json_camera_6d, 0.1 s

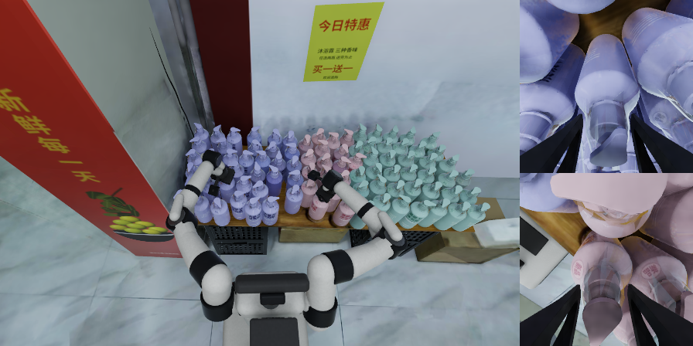R 295 107 1253, -5 47 88, 69 -62 37, 49. L -164 30 1304, 7 35 93, -94 -30 19, 49. Camera 1308, 0 -53 -85
{"right": {"position": [0.295, 0.107, 1.253], "rotation": [-0.724, -0.624, 0.294, 0.688, -0.624, 0.371], "gripper": 0.049}, "left": {"position": [-0.164, 0.030, 1.304], "rotation": [-0.346, 0.888, -0.302, -0.935, -0.301, 0.185], "gripper": 0.049}}

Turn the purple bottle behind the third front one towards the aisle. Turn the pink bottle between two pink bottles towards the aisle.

{"right": {"position": [0.295, 0.107, 1.253], "rotation": [-0.724, -0.624, 0.294, 0.688, -0.624, 0.371], "gripper": 0.048}, "left": {"position": [-0.165, 0.030, 1.304], "rotation": [-0.340, 0.893, -0.295, -0.938, -0.297, 0.180], "gripper": 0.049}}
